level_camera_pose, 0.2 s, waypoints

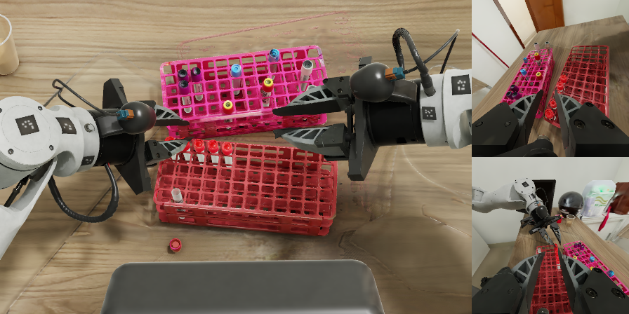R 45 639 368, -89 42 16, 17 0 98, 30. L -79 746 419, 67 61 42, 31 27 -91, 25. Camera 859, -1 89 45, 100 1 0
R511660342411542516517500598030 L480687355567561542531527409025

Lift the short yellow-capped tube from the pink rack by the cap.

R513658344411542517519500598030 L486687364566562541542515410026
